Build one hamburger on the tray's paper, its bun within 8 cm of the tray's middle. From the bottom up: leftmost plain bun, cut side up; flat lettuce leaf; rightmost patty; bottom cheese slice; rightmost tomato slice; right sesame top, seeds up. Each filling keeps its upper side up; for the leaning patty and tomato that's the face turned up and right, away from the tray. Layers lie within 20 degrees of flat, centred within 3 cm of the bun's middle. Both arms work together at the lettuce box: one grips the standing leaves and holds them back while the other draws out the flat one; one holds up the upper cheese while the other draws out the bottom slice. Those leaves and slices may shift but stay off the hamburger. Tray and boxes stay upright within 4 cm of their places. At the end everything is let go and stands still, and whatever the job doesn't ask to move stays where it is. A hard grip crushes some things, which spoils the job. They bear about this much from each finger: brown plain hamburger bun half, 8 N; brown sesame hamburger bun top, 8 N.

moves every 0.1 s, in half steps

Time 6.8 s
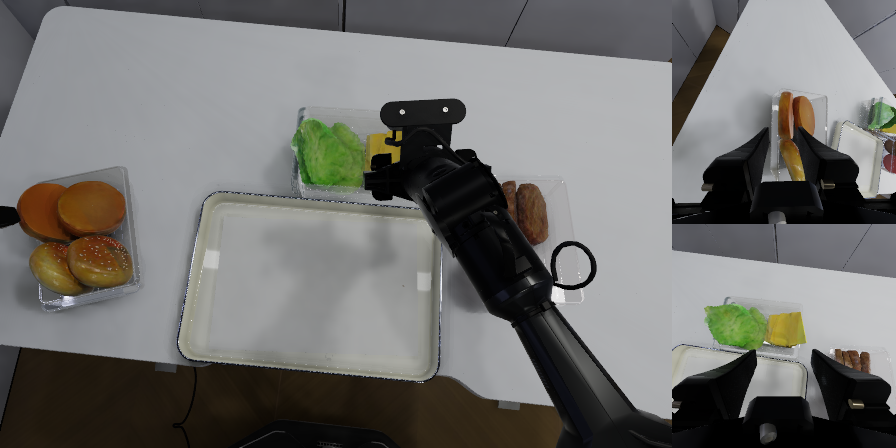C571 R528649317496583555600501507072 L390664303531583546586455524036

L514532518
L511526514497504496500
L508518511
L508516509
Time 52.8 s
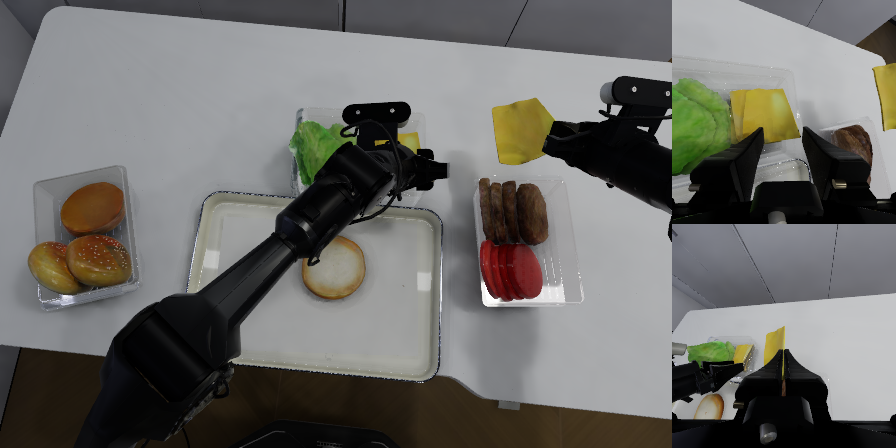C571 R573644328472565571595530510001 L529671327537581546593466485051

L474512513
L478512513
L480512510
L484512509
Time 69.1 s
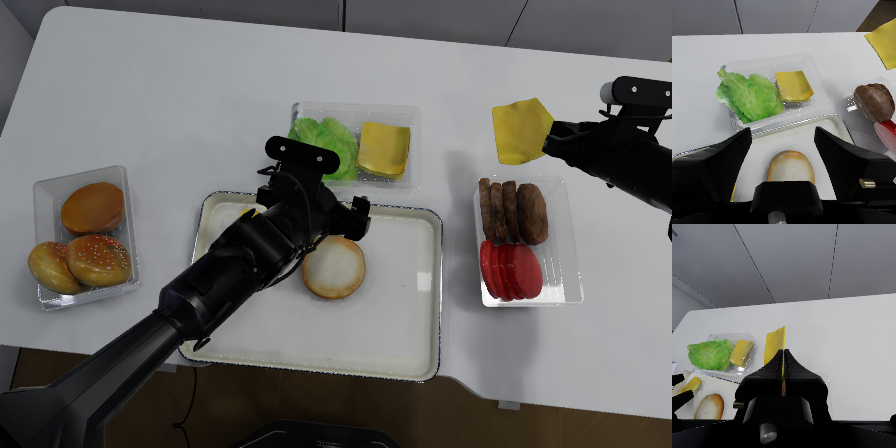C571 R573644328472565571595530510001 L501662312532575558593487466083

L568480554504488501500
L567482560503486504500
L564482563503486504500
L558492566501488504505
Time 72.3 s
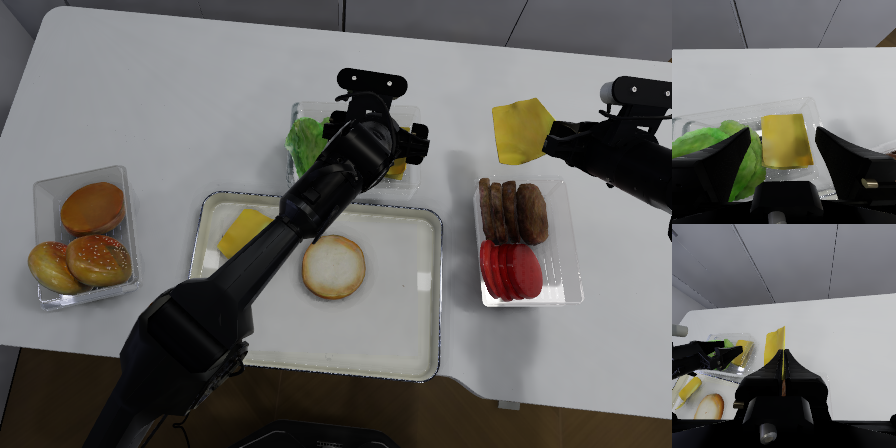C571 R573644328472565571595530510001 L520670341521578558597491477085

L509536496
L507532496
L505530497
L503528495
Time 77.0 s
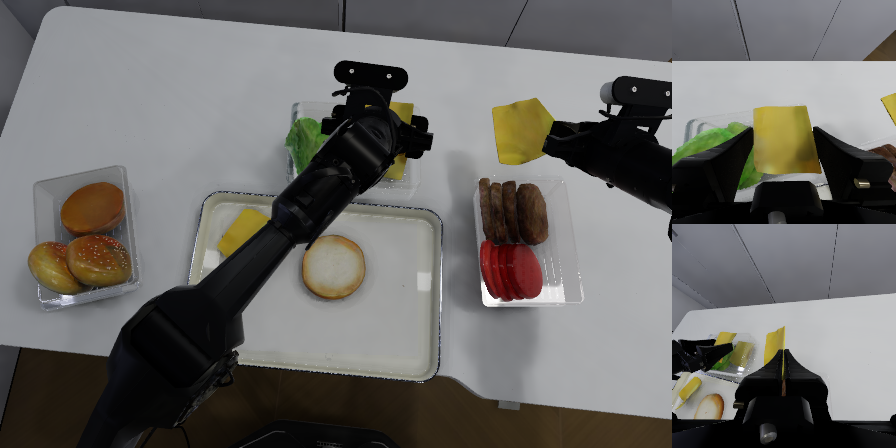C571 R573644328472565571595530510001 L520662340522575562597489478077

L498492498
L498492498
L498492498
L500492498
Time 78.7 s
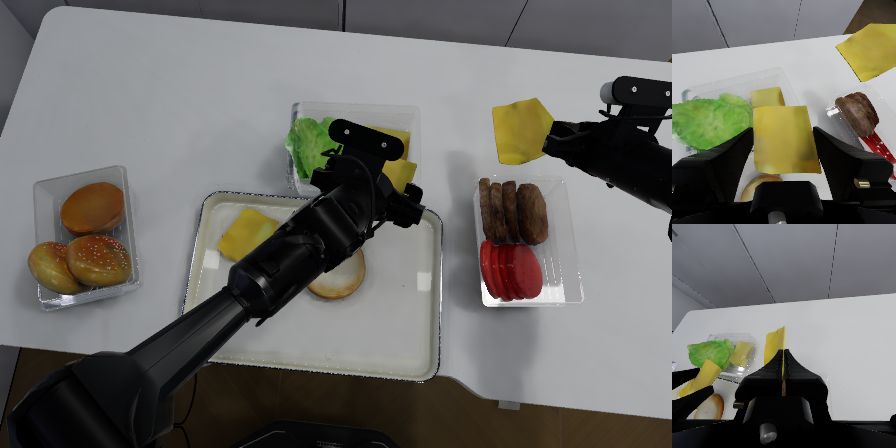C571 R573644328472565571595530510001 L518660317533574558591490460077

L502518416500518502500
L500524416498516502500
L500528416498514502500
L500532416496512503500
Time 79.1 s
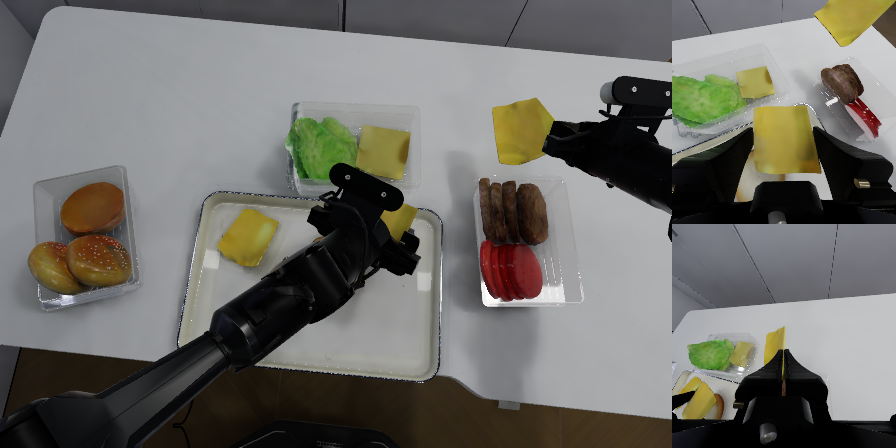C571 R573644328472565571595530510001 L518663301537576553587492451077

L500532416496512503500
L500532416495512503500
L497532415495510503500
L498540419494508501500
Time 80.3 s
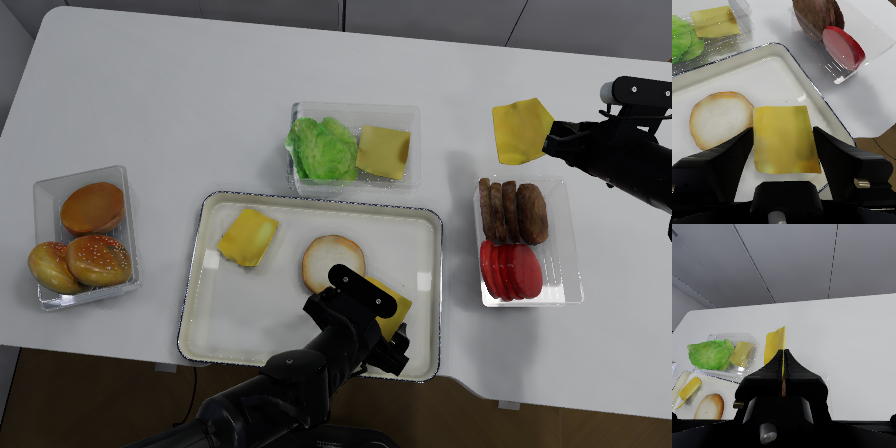C571 R573644328472565571595530510001 L516677274540579547582492443077

L499536484
L499534486
L498534488
L498536490
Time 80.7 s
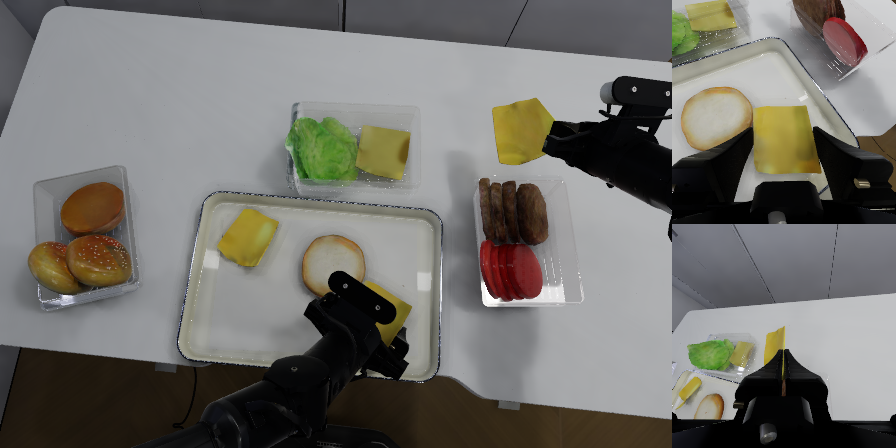C571 R573644328472565571595530510001 L516679273541578547582492443077

L498538492
L496536493
L496530493
L496524491
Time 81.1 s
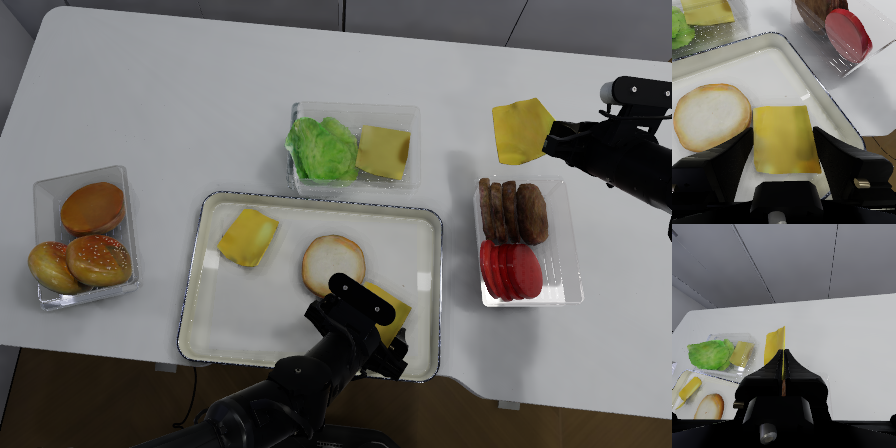C571 R573644328472565571595530510001 L517682273541578547582492443077

L496520493
L496522491
L496522491
L496518493
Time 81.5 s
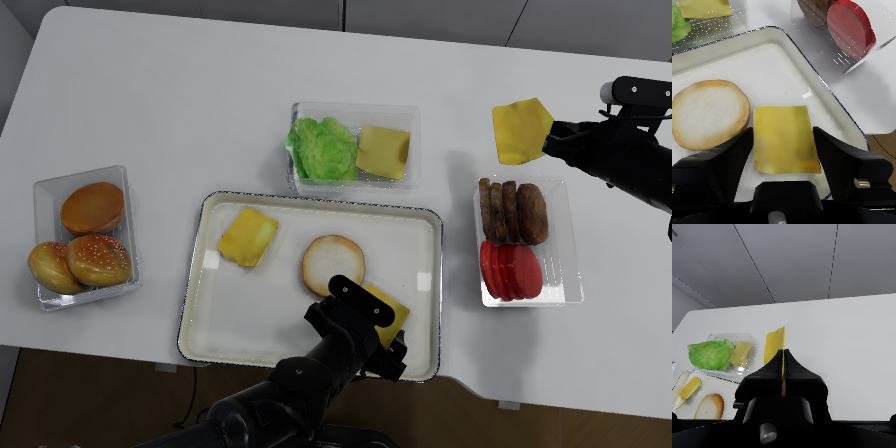C571 R573644328472565571595530510001 L516683272540579547582492443077

L499510496
hold
hold
hold
hold
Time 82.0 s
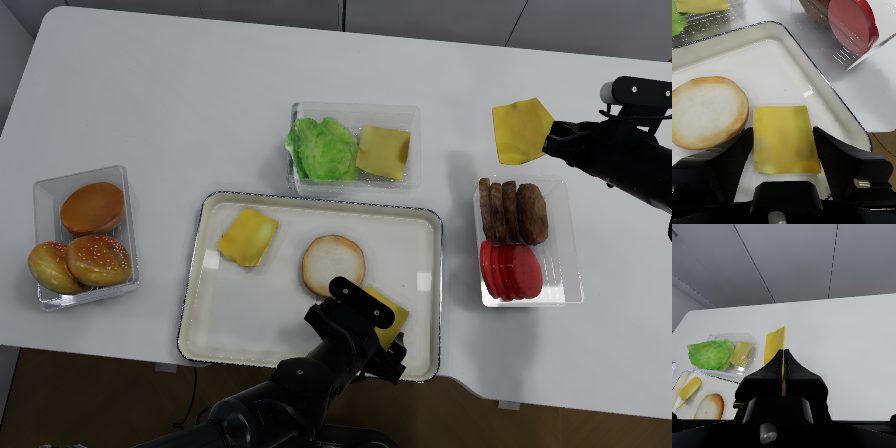C571 R573644328472565571595530510001 L516684272540579546581492442077

L500498500500500500514
L500498500500500500513
L500498500500500500507
hold
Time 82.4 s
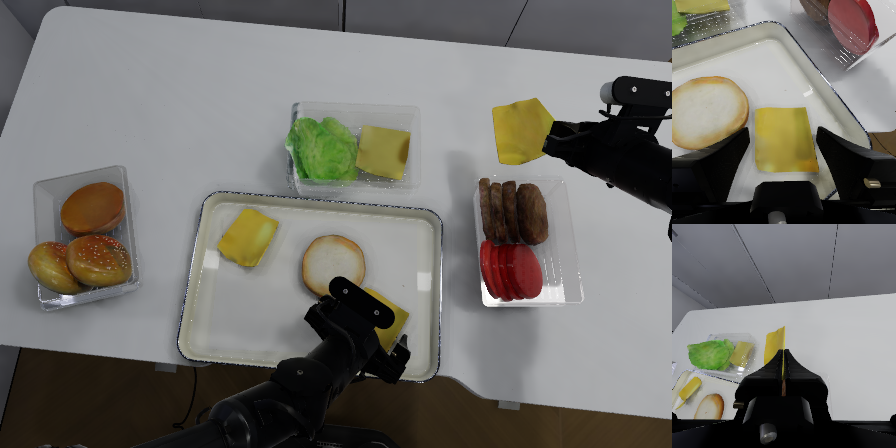C571 R573644328472565571595530510001 L516684272540579546581492442089

L498468500
L496436501502500500500
L496412509504498497500
L497400517505496497500
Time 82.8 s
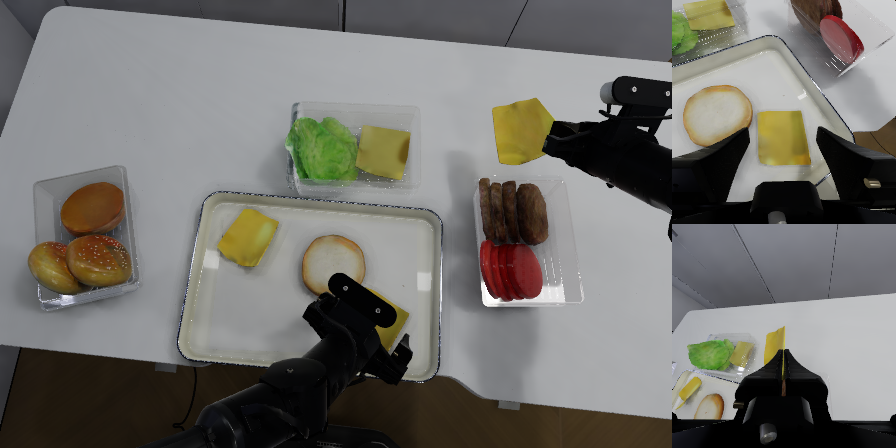C571 R573644328472565571595530510001 L516678272540579546581492442089

L498420543504494499500
L501438567504492501500
L498456574504492501500
L500470580504492501500
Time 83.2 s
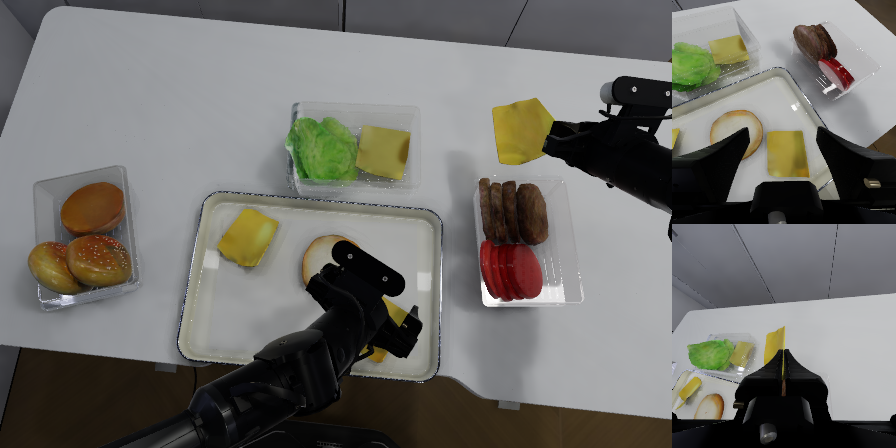C571 R573644328472565571595530510001 L518667281540577549582493444089

L500476584503492504500
L501476587503492504500
L501474587503492504500
L502474589502492502500
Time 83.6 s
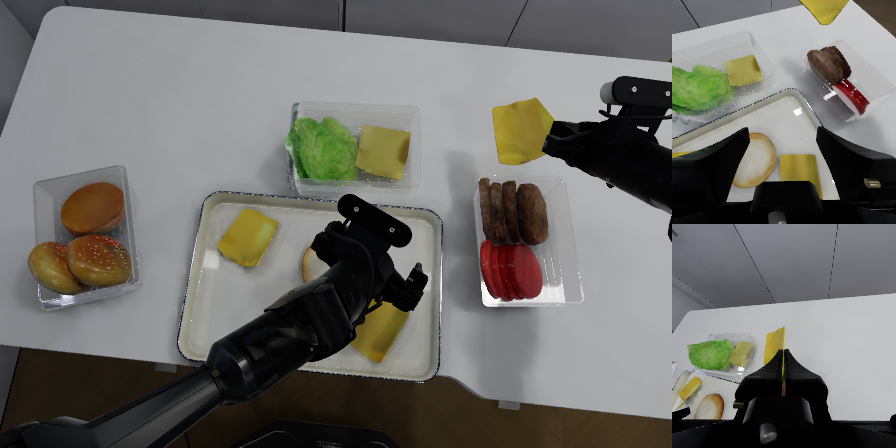C571 R573644328472565571595530510001 L519663294537577552584495447089

L501474587504490501500
L498476590502488502500
L498478590501488504500
L495480589501488504500
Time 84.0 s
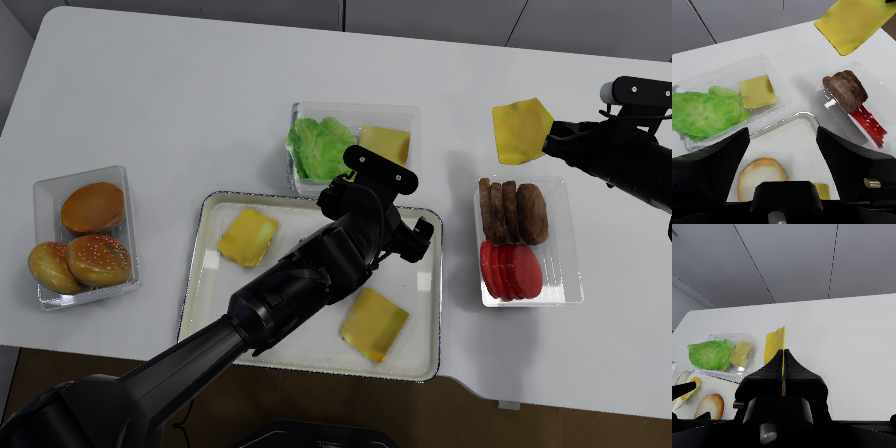C571 R573644328472565571595530510001 L520660309534576555587497451089

L493486589499484504500
L491490589499482504500
L489492590497482505500
L489504588497482505500
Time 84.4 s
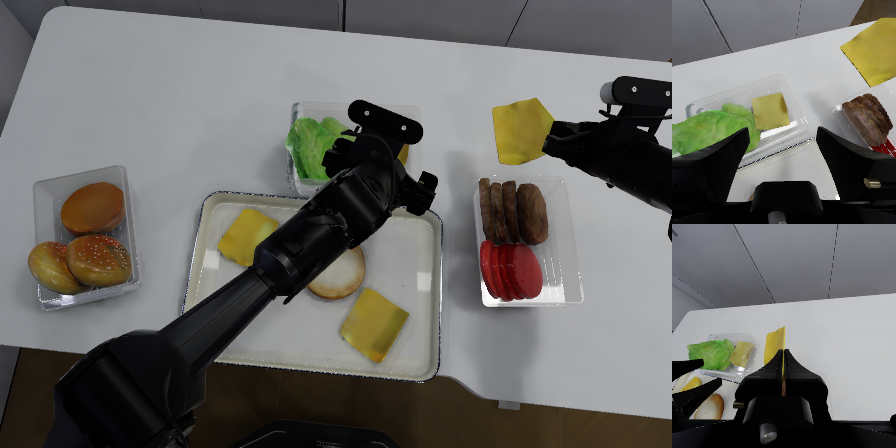C571 R573644328472565571595530510001 L521660323527577558591499459089

L491514586495484505500
L491520575495486503500
L489532557495492503500
L490536541495496503500
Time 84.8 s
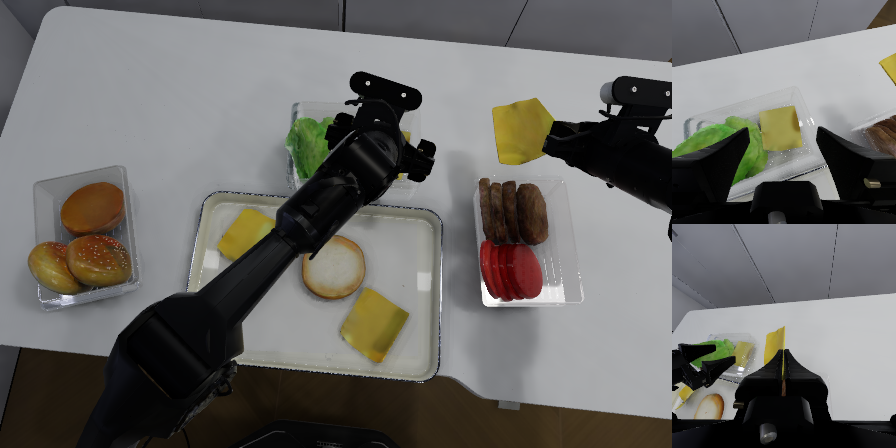C571 R573644328472565571595530510001 L521664334522579558594500465089

L494534530
L495528524496498501500
L493514518
L492510512
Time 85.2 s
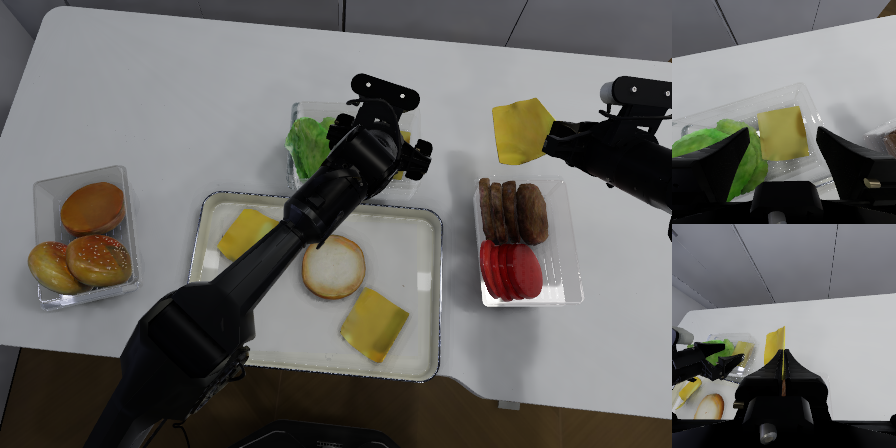C571 R573644328472565571595530510001 L521672337520581555594501465089

L492508510
L493508507498498498500
L493510507
L494512509
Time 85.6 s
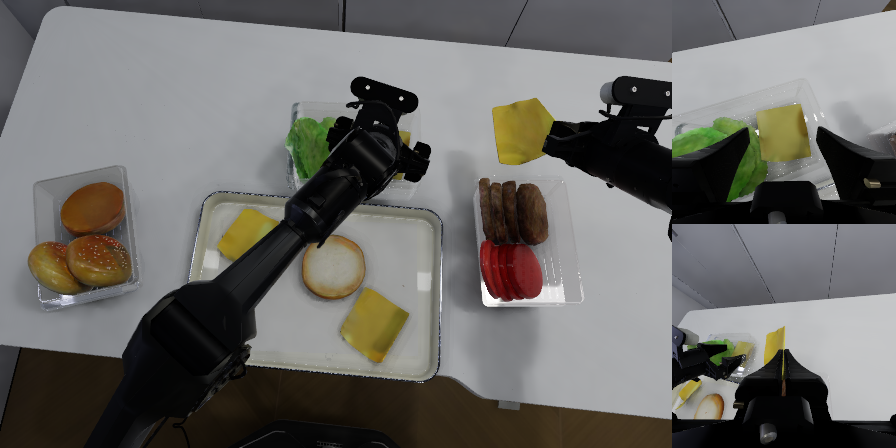C571 R573644328472565571595530510001 L521674337520582554594500465089

L494512509
L494510509
L493506507
L493498507
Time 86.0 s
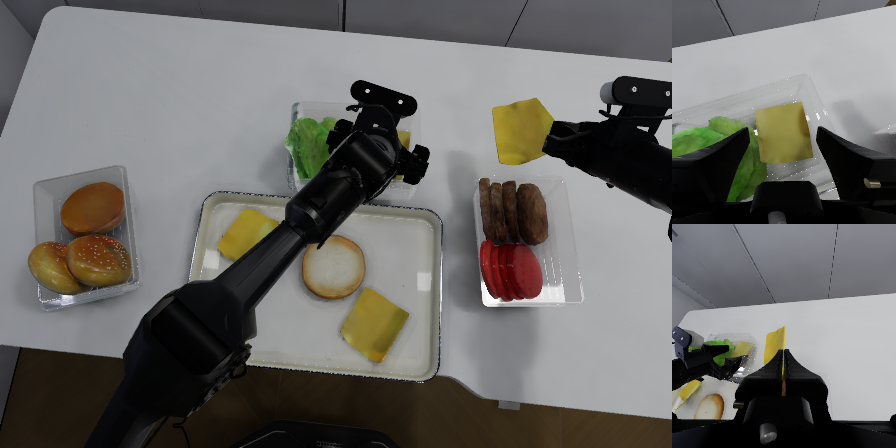C571 R573644328472565571595530510001 L521676337520582554594501465089

L493496507
L493494507
L493494507
L495492507
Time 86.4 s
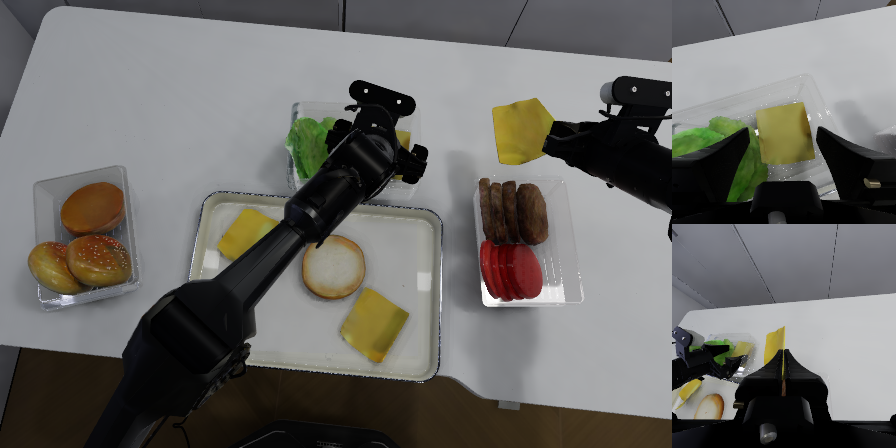C571 R573644328472565571595530510001 L520676338520582554594500465089

L497492505
L500494502
L502494502
L502494502
L502494500
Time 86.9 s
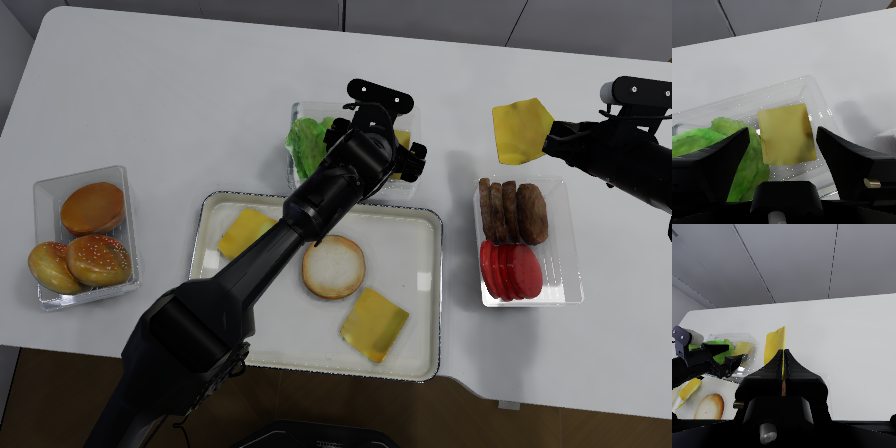C571 R573644328472565571595530510001 L520676338520582554594500466089

L500496500
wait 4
L505504497493502504495
L509510492487506507495
L506520489485506509500
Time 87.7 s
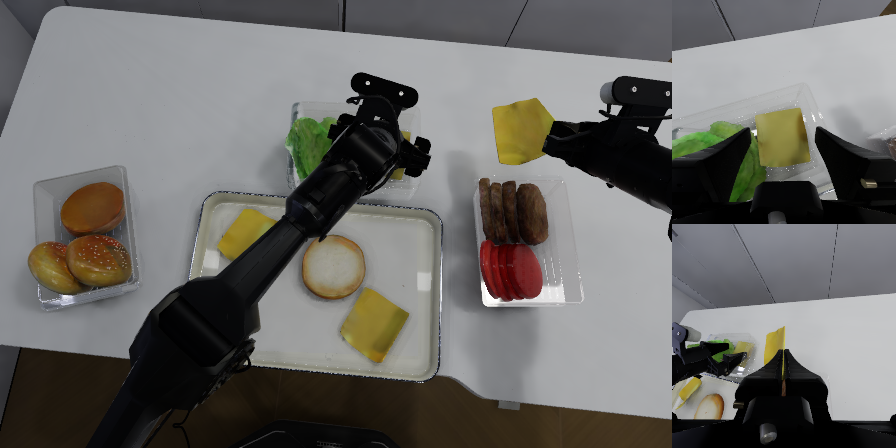C571 R573644328472565571595530510001 L522674339521582553594498465085

L499534486484506511500
L498538490488504511500
L498536490491504508500
L498534492495502507500
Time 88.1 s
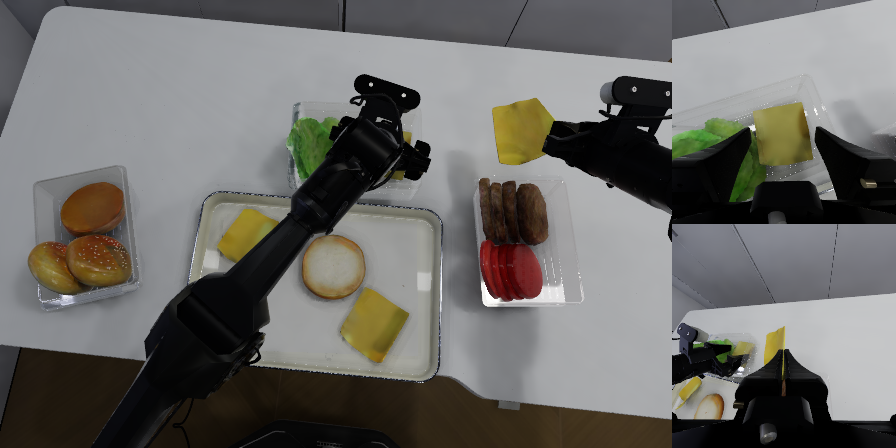C571 R573644328472565571595530510001 L521677338519585549593500464085

L501532494497502505500
L503522495
L503514495
L503512493
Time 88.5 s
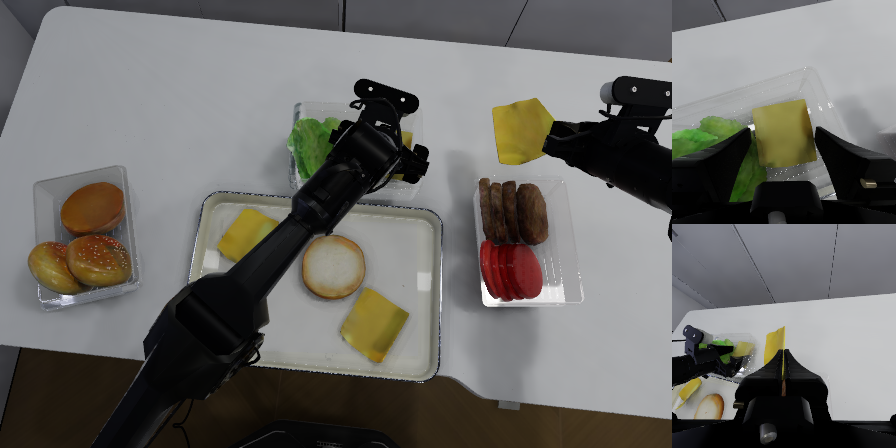C571 R573644328472565571595530510001 L521679338519586548593500464085

L503512493
L501512494
L503512493
L501512496
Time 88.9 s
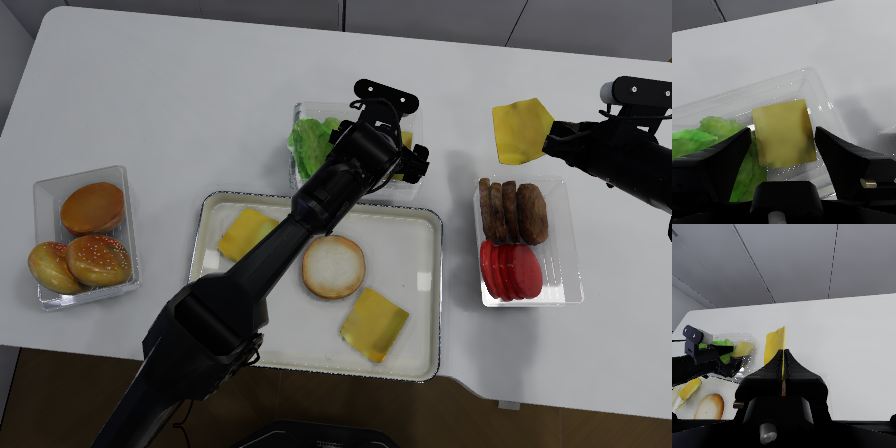C571 R573644328472565571595530510001 L521679338519585548593500464085

L499510496
L497510496
L498510498
L498510498
L498508498
L500508498
L500508498
L500506498
L500506498
L500506498
L500504498
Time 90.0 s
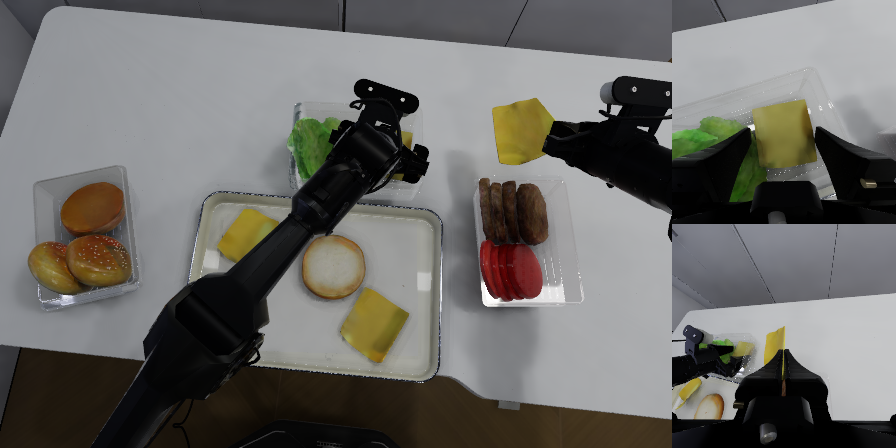C571 R573644328472565571595530510001 L521679338519586548593500464085

L500506498
L500504498
L500504498
L500504498
L500504498
L500504498
L500504498
L500504498
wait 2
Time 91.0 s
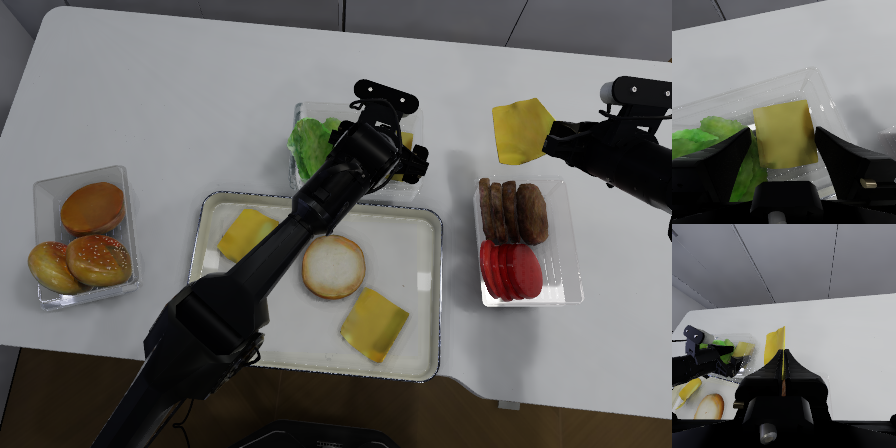C571 R573644328472565571595530510001 L521680338518586548593500464085

hold
L500494500
L500496500
L502498500502500502500
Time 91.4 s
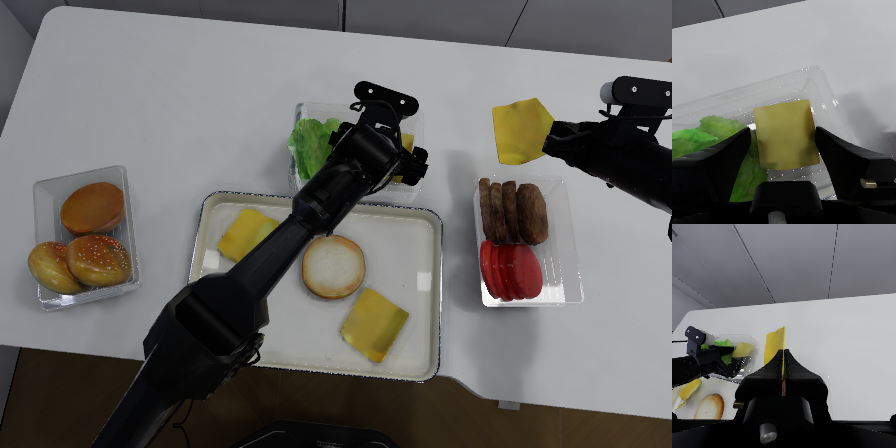C571 R573644328472565571595530510001 L521680338518586548593500464085

L502500502507500503500
L500498500509500504500
L500500500509500506500
L500498500509500506500
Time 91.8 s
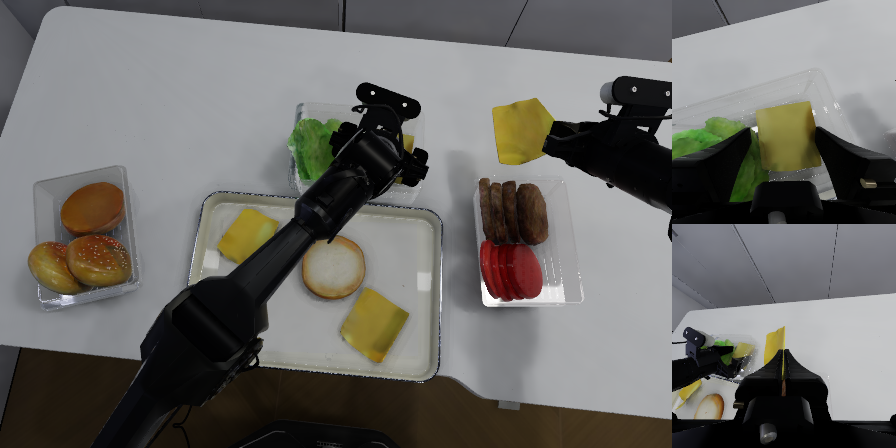C571 R573644328472565571595530510001 L521680338516584552593505464085

L498498498508500509500
L498500498508500509500
L497500496507502507500
L499500496503502505500
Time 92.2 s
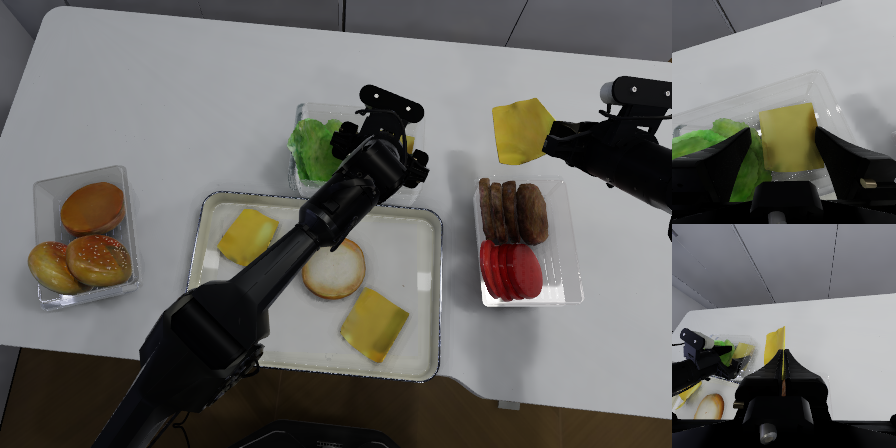C571 R573644328472565571595530510001 L520679338513582556593510464085

hold
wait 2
L500494500502500500500
L500488500
L498482498
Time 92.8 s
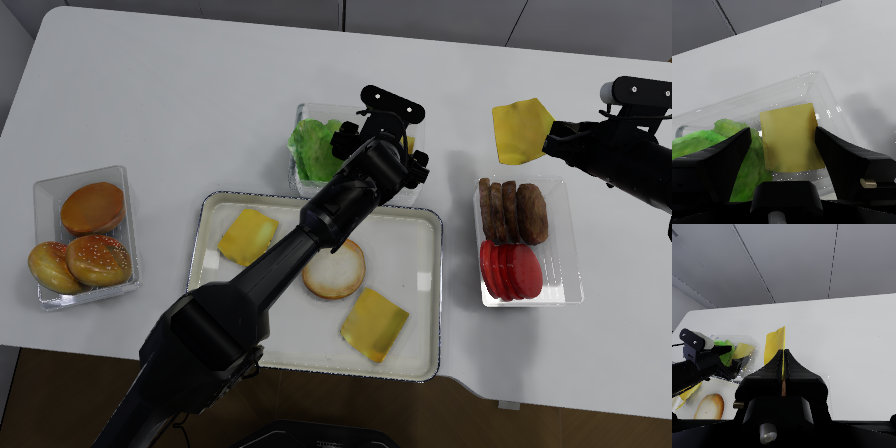C571 R573644328472565571595530510001 L520679338513582556592511463085

L495476497502500498500
L499454494498500482485
L502432491498502468485
L513420491493498455480
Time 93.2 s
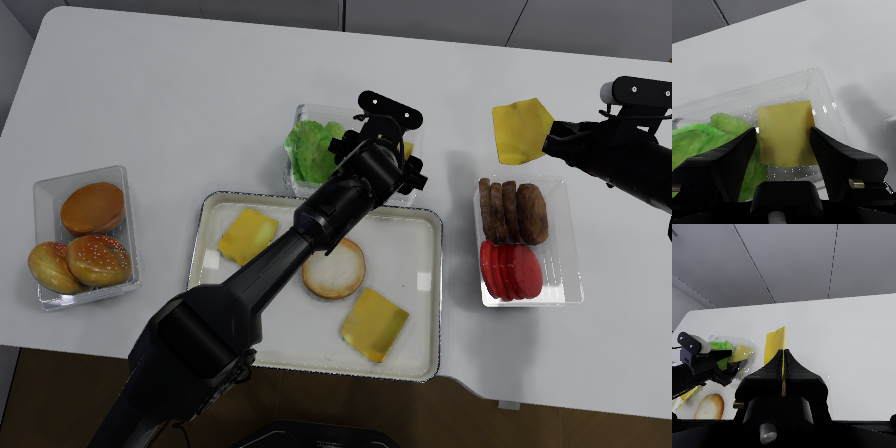C571 R573644328472565571595530510001 L520678334517584551592505461067

L522404498493494444487
L530410496489486445483
L537422493485482446489
L543434489484480450486
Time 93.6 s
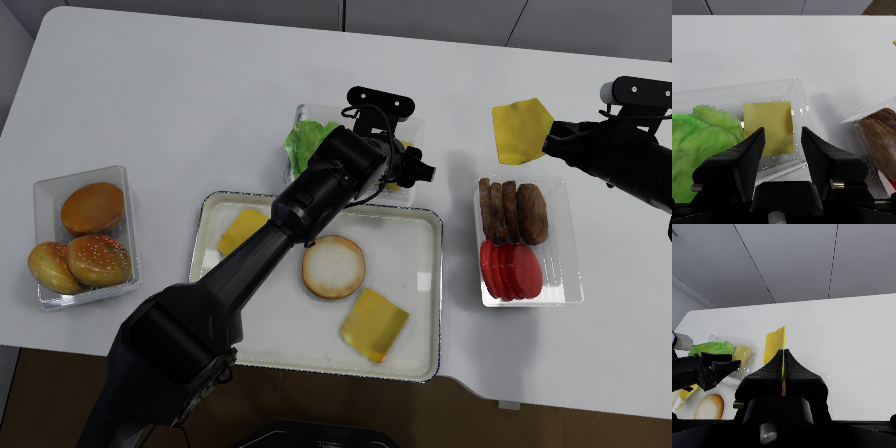C571 R573644328472565571595530510001 L525673330533584543592480467046

L547438491482480451490
L551446500488484462494
L554454505496488472500
L540466508500490482500
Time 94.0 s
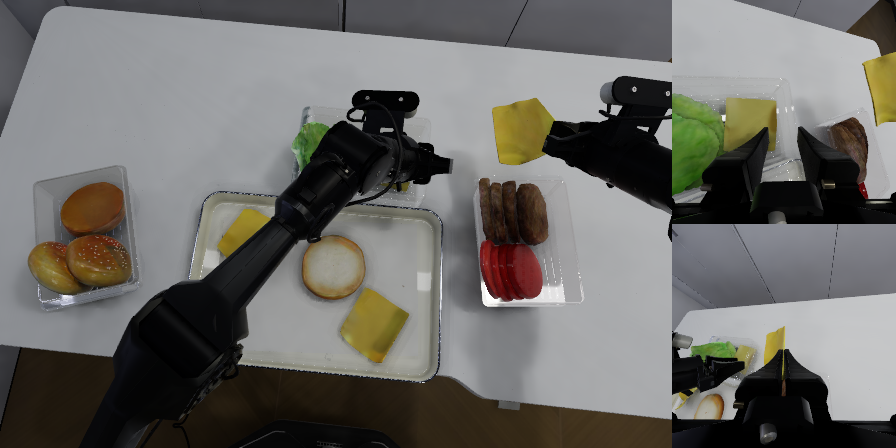C571 R573644328472565571595530510001 L532671328542582539590465475038

L528482507497494486500
L518490509498496490500
L511488512498496490500
L507478513502496489500
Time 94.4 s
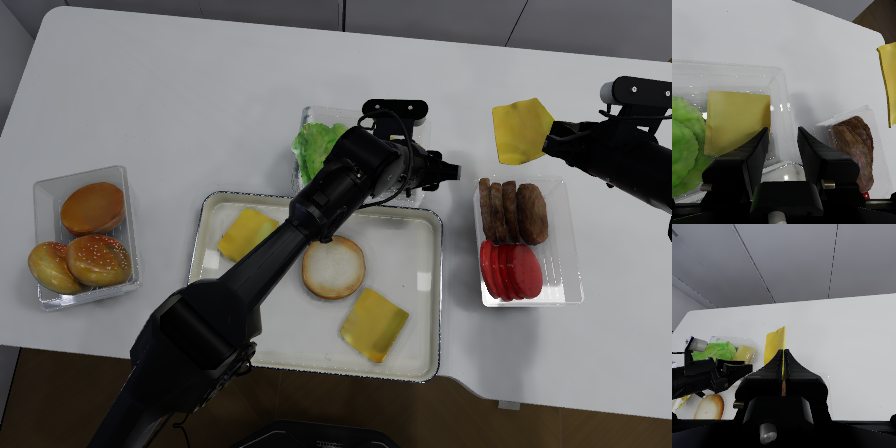C571 R573644328472565571595530510001 L535675327542583536590464476038

L505472515502496489500
L505472515502496489500
L505476515502496489500
L505478515502496489500
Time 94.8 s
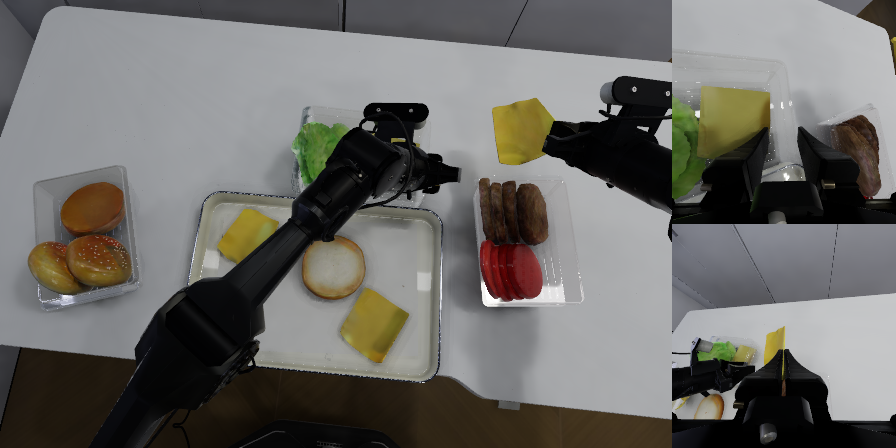C571 R573644328472565571595530510001 L536678327542584533590464477038

L505478515502498489500
L505472515502498491500
L503470516504496491500
L501470516504494491500
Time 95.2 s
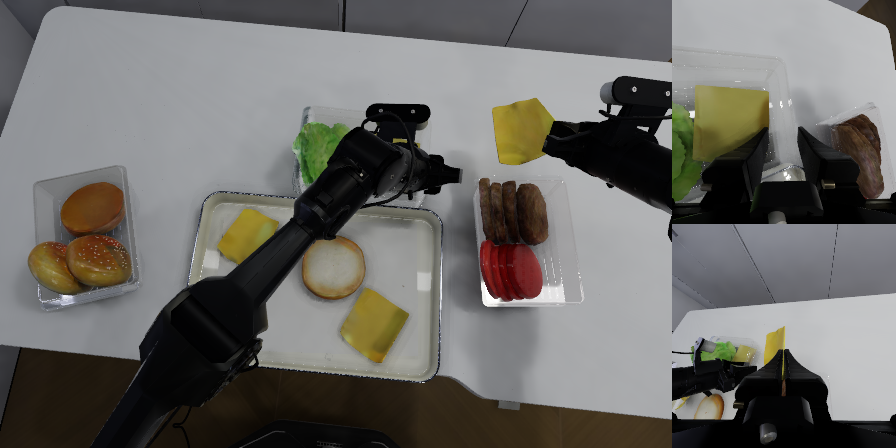C571 R573644328472565571595530510001 L537678327543584532590464476038

L501470516504494491500
L499470516504494491500
L499470516504494491500
L501472514504496491500
L501474514504496491500
L500476512503496493500
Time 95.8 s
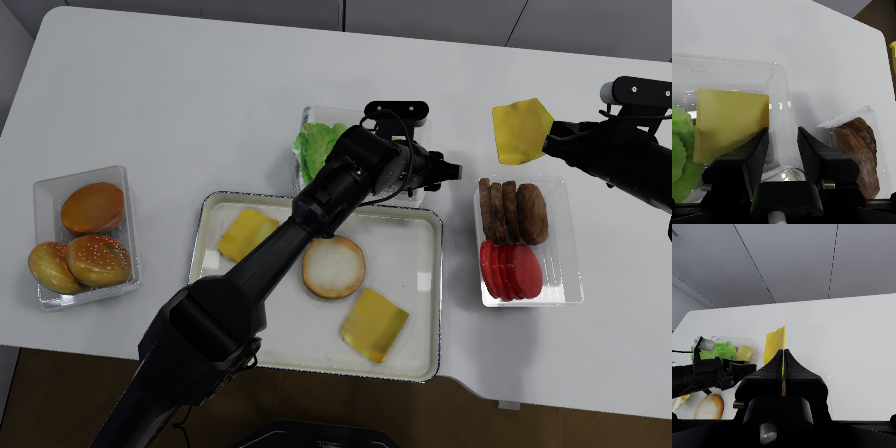C571 R573644328472565571595530510001 L537677328544583534589462477038

L499482506
L500488502
L500496498
hold
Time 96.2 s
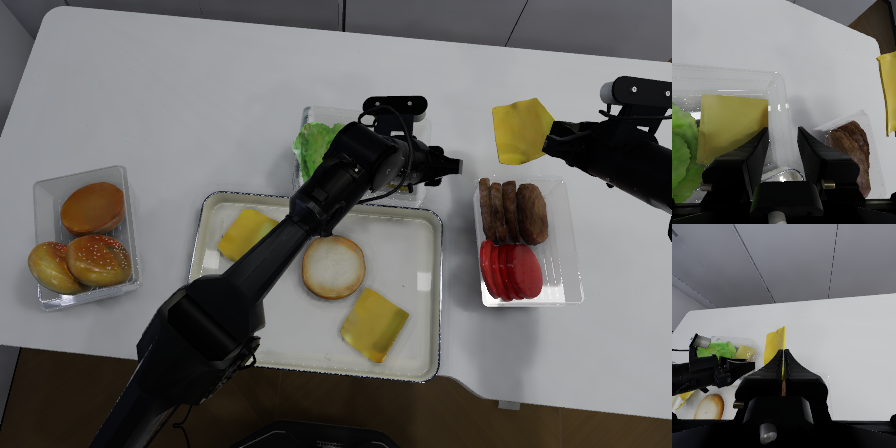C571 R573644328472565571595530510001 L537676329545582535589460477038

hold
hold
hold
hold
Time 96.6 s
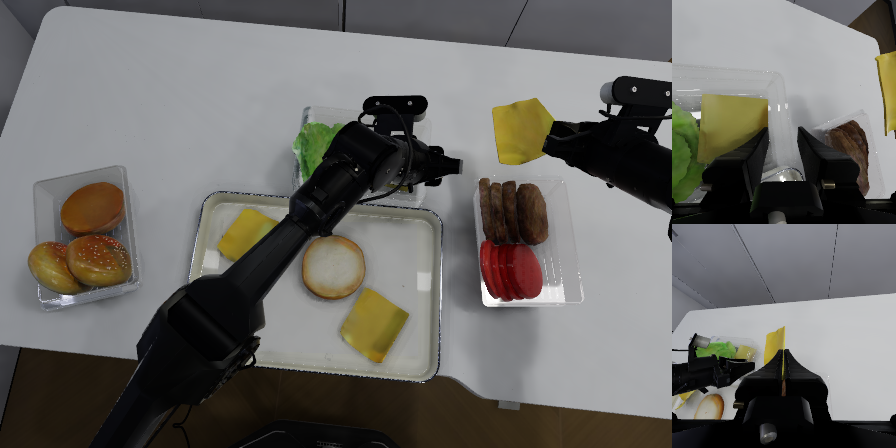C571 R573644328472565571595530510001 L537675329545582535589461477038

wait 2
L503502495
L508504490500502500500
L512508487498504500500
L515510485
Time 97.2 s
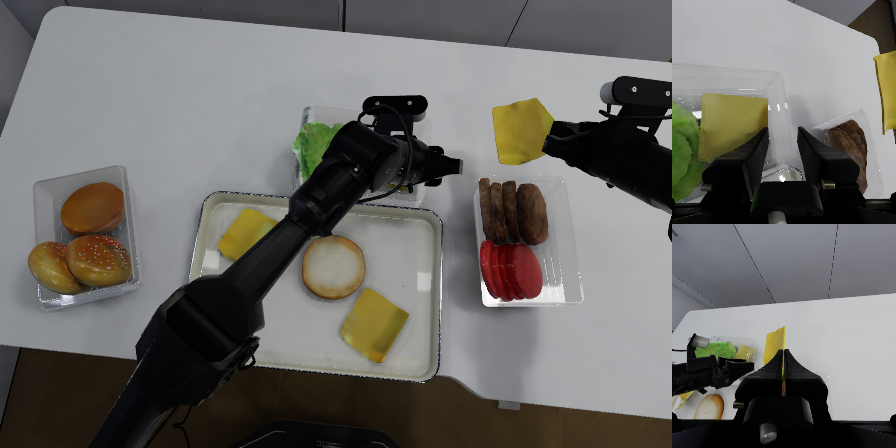C571 R573644328472565571595530510001 L537675328545582534589460477038

L512514487
L512520489498504502500
L511522492
L509524492
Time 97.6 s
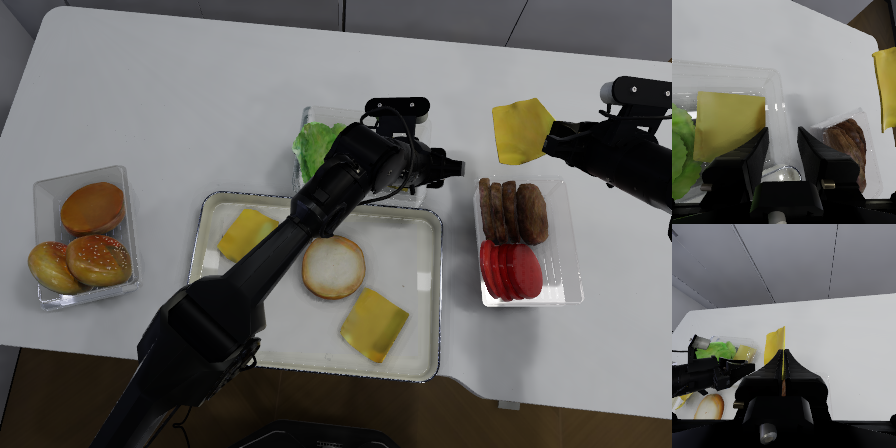C571 R573644328472565571595530510001 L537675328546582534589460477038

L507522493
L507522495
L509516494
L509514494
L509514496
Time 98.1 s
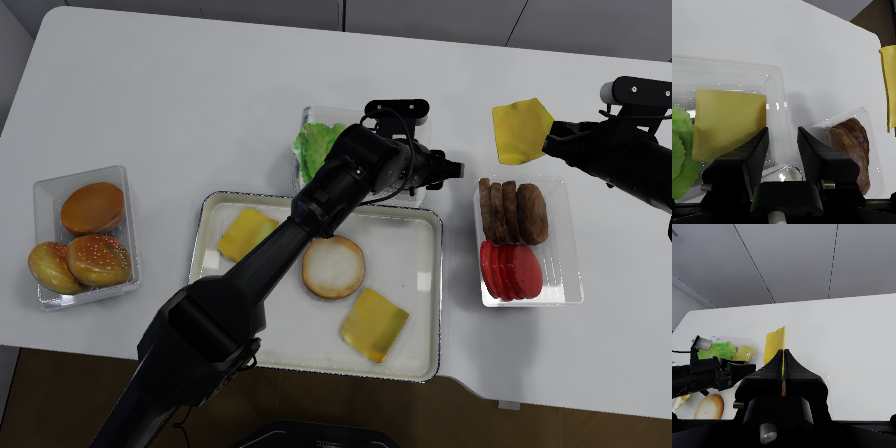C571 R573644328472565571595530510001 L537676327545583533589460477038

L509516496
L507514496
L504510499
L502506500
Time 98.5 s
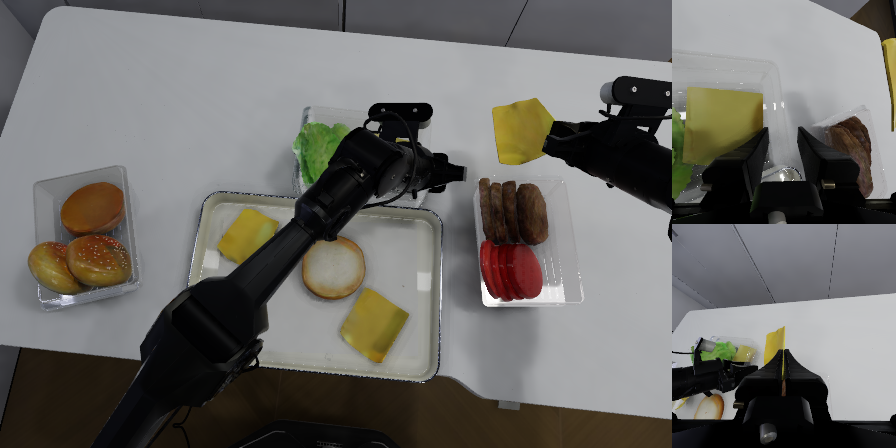C571 R573644328472565571595530510001 L538677327546583533589460476038

L498504500
L498504498
hold
hold
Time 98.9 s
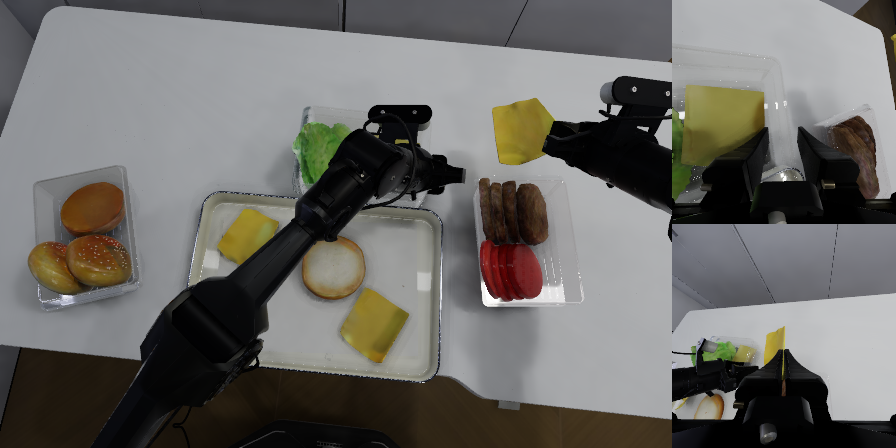C571 R573644328472565571595530510001 L538679327545583533589461476038

L500496500
L500494500
L500496500
L500496500
L500496500
L500494502
L500494502
L498494500
L496494501
L494494501
L492496502
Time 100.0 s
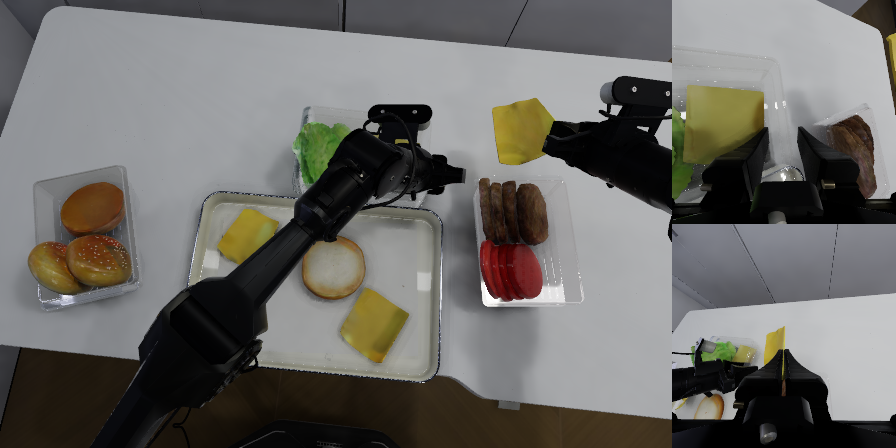C571 R573644328472565571595530510001 L538678326545583533589461476038

L490500502
L490500502
L489500504
L485500507
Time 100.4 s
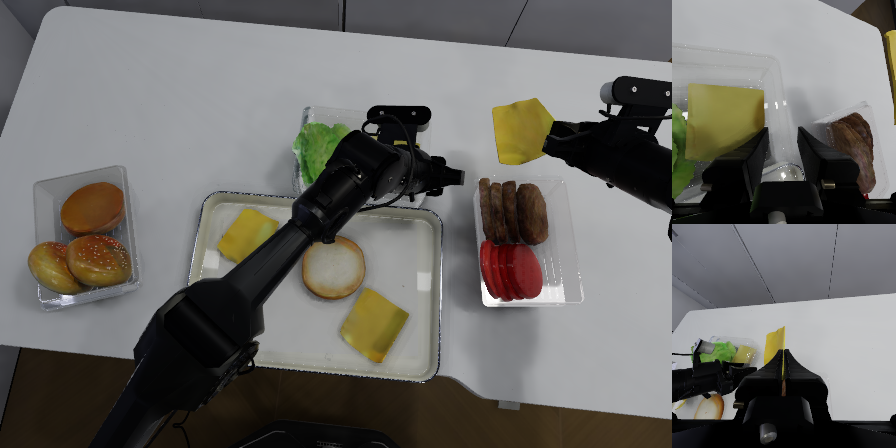C571 R573644328472565571595530510001 L538678326546583532589461475038

L485500507
L485500507
L487500507
L489500506
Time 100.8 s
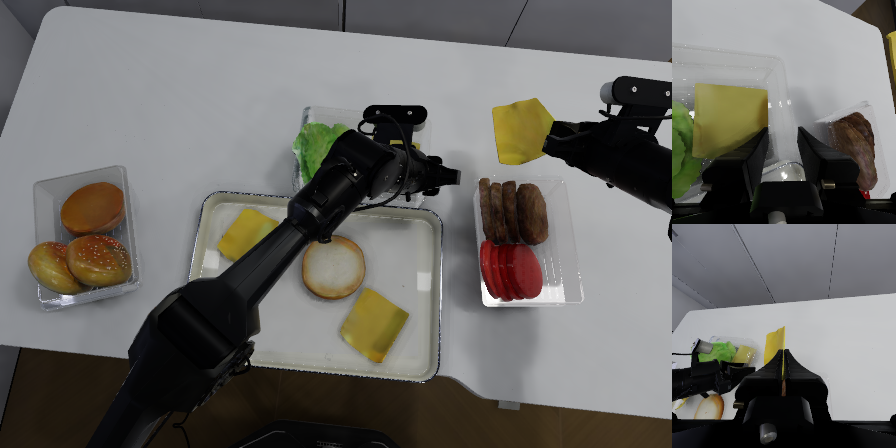C571 R573644328472565571595530510001 L536678326546583532589461475038

L491500508
L493500507
L493500507
L493500507
L493500505
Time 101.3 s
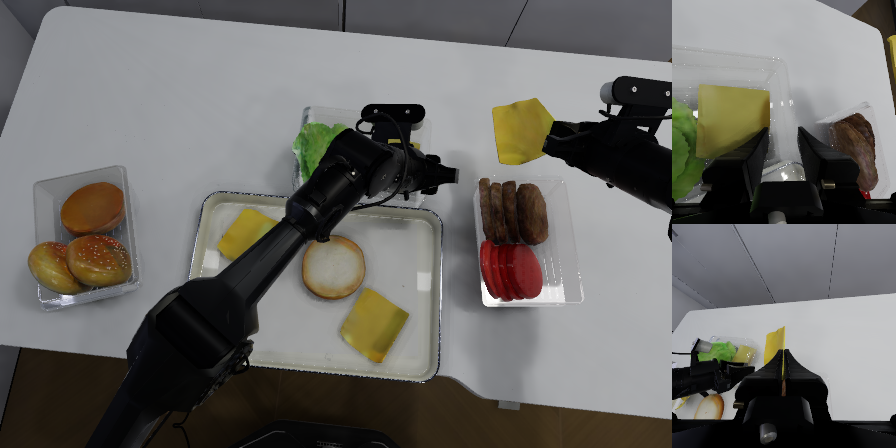C571 R573644328472565571595530510001 L536677326546583532589461476038

L496500503
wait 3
L506500499
L514500497
L520498496
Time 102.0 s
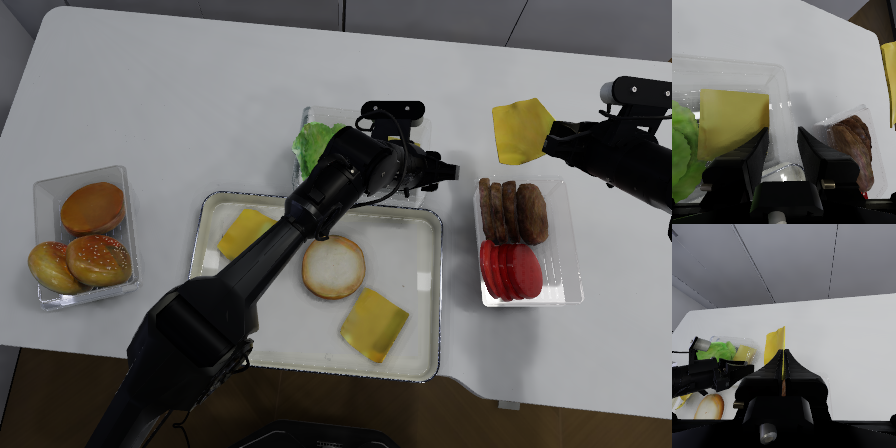C571 R573644328472565571595530510001 L536676327547582534588460475038

L523504493
L515512491
L508514488
L504520489
